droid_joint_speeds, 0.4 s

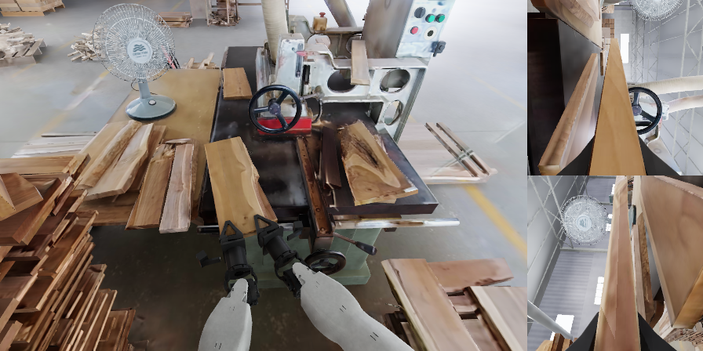R joints -3 -15 24 86 -104 8 10, 661 -88 76, 97 25 6, 7 -1 -100, 23. L joints 8 7 -34 -81 104 -31 10, 664 3 75, 100 -2 4, -4 1 100, 22. Torso joints -164. Base. Head -16 42. Camera 172 40 725, 71 -21 -67, -28 -96 0

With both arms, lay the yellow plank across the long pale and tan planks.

[-0.08, 0.21, 0.09, -0.09, 0.15, 0.16, -0.05, 1.00, -0.01, 0.18, 0.11, -0.07, 0.10, 0.20, 0.01, 1.00, 0.000, 0.000, 0.000, 0.003, 0.00, 0.00]
